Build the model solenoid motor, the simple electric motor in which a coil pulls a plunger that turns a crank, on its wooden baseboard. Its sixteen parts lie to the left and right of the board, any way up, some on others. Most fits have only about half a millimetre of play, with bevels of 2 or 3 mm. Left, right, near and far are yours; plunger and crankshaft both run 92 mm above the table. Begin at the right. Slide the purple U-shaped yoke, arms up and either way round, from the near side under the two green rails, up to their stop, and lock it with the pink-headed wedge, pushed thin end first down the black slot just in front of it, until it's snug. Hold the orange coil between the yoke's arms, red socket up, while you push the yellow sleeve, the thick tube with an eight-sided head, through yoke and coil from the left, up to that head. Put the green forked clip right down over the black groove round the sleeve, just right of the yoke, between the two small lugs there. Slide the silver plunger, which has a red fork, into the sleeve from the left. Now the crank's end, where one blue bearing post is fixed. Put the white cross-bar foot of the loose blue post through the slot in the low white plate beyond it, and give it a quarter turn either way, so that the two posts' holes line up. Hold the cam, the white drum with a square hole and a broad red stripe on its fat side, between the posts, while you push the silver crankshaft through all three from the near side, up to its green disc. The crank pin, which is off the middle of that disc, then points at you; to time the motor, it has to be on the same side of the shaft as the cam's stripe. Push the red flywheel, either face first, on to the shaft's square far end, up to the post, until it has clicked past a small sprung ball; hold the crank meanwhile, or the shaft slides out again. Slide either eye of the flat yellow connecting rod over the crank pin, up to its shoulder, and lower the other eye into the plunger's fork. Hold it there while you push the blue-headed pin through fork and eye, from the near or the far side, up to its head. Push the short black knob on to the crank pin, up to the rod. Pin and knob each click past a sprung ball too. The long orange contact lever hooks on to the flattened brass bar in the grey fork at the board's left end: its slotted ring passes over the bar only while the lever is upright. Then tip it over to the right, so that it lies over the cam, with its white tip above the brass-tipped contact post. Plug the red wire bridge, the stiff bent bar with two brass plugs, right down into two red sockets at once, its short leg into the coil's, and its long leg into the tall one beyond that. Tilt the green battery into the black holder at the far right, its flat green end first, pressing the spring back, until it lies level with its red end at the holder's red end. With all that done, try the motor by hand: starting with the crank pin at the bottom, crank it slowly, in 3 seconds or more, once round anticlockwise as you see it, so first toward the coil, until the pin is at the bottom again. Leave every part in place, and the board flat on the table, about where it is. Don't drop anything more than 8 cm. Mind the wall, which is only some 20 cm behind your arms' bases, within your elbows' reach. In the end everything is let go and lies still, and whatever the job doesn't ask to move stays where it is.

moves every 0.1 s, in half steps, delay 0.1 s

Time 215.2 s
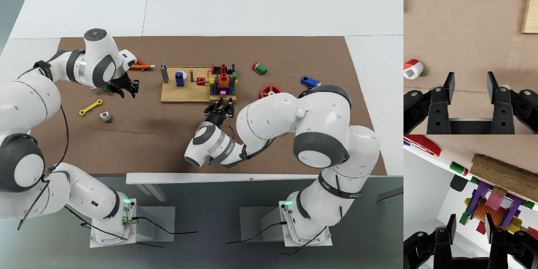C565 R524737405543518588415540533049e570635320 L415729403501600501600499500045e386624292

R553478500515534540500
R555480504516534541500
R558480505518534540500
R558480505520534539500
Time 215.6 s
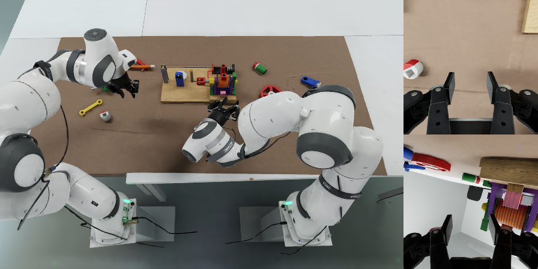C565 R530737403553523581415518550054e572634319 L415729403501600501600499500045e386624292

R558480505519536538500
R558480506519536538500
R557480507520536537500
R558482509520536537500
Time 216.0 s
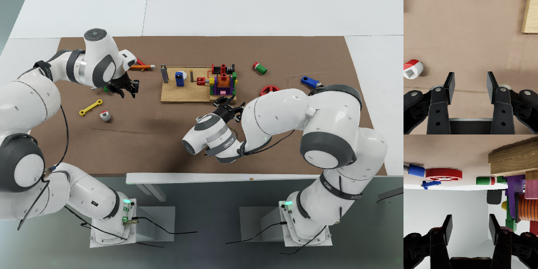C565 R538736403562528573424496565054e574633319 L415729403501600501600499500045e386624292

R558482509522536536500
R558484509522536536500
R558486509522536536500
R558486509522536536500
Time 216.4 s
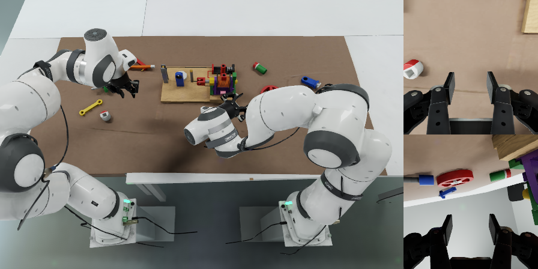C565 R546735403569533564441476577054e577631318 L415729403501600501600499500045e386624292

R557488512524536535500
R557488512524536535500
R557490512523538533500
R557490512525538532500
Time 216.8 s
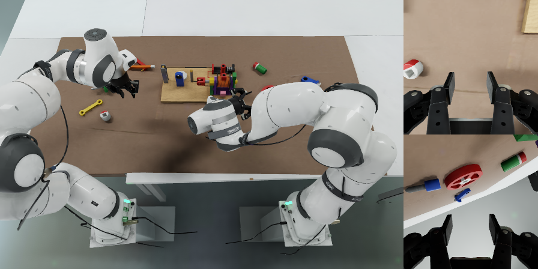C565 R553734404574539555462457582054e580630318 L415729403501600501600499500045e386624292

R556490515525538532500
R556490515526538531500
R556490515526538531500
R556490515525538529500
